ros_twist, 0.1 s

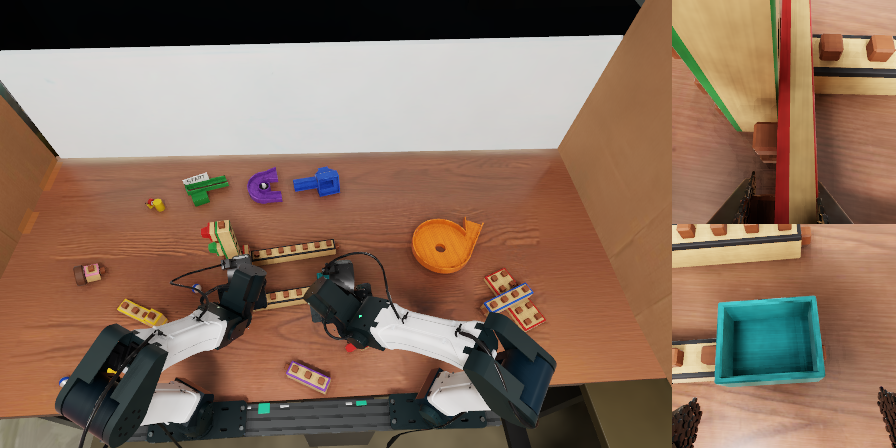R 243 -53 99, 68 9 -73, 14 -99 1, 89. L 295 171 52, 72 9 -69, 13 -99 1, 27. Camera -150 -30 964, 56 -2 -83, -4 -100 0

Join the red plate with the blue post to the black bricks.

right_twist: {linear: {x: 0.027, y: -0.119, z: 0.016}, angular: {x: 0.01, y: -0.05, z: -0.42}}
right_gripper: {position: 0.086}
left_twist: {linear: {x: 0.000, y: 0.000, z: 0.000}, angular: {x: 0.00, y: 0.00, z: 0.00}}
left_gripper: {position: 0.000}
